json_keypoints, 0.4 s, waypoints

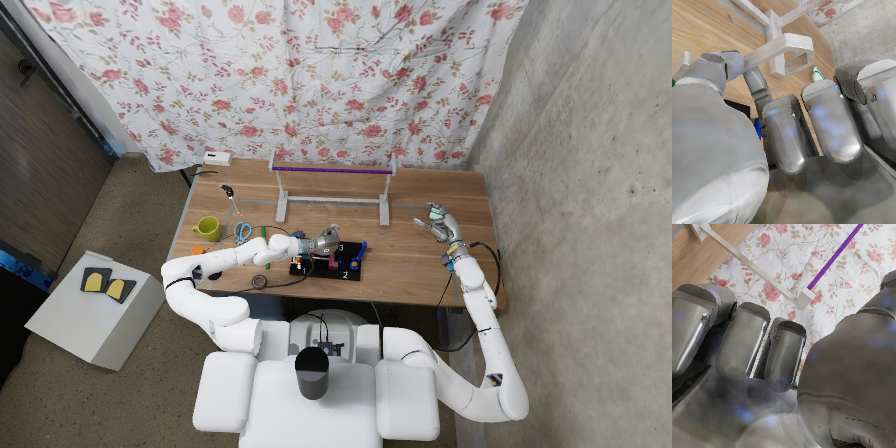R 488 -314 350, 42 86 -28, -82 49 30, 95, tips -76 -108 235, -75 -223 234, -29 -143 139, -8 -144 134, 11 -149 126. L 523 9 142, 94 -13 -33, -11 -99 6, 2, tips -56 161 215, -58 172 217, -33 154 124, -12 156 120, 8 162 113. Camera -193 -43 1420, 51 2 -86, 5 -100 0
{"right": {"points": [437.5, -417.8, 383.5, 534.7, -342.6, 332.4, 441.0, -285.8, 367.2], "thumb": [-76.0, -108.3, 235.2], "index": [-75.1, -222.9, 233.9], "middle": [-28.9, -142.7, 138.9], "ring": [-8.3, -143.7, 134.5], "little": [11.4, -148.9, 126.0]}, "left": {"points": [410.3, 23.9, 181.3, 521.3, -2.5, 142.6, 523.9, 19.7, 141.3], "thumb": [-56.0, 160.7, 215.2], "index": [-57.8, 172.2, 217.2], "middle": [-33.0, 153.5, 123.6], "ring": [-11.8, 155.9, 119.8], "little": [8.1, 161.5, 112.5]}}

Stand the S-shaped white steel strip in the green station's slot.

{"right": {"points": [437.3, -417.9, 383.7, 534.5, -342.8, 332.5, 440.8, -285.9, 367.2]}, "left": {"points": [412.1, 22.7, 170.3, 523.5, -3.2, 132.5, 525.9, 16.7, 131.3], "thumb": [-56.1, 160.4, 215.3], "index": [-57.7, 172.0, 217.1]}}
